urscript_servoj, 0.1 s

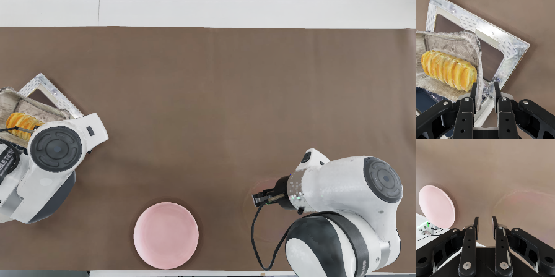R joints 17 -14 7 -137 29 121 -3, 378 -138 164, -17 35 -92, 18 -91 -38, 26. L joints -10 -4 -8 -128 33 122 -14, 529 381 170, 14 45 -88, -29 -83 -47, 24. Camera 451 -3 874, 11 1 -99, 0 -100 0
servoj([0.3030, -0.2357, 0.1169, -2.3995, 0.5016, 2.1168, -0.0467]) # right
rq_move(180) # right
servoj([-0.1770, -0.0694, -0.1482, -2.2281, 0.5696, 2.1282, -0.2428]) # left
rq_move(185) # left

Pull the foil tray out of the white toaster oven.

servoj([0.3506, -0.2531, 0.1395, -2.4746, 0.6020, 2.2151, -0.1103]) # right
servoj([-0.1720, -0.0772, -0.1457, -2.2419, 0.5984, 2.1446, -0.2689]) # left
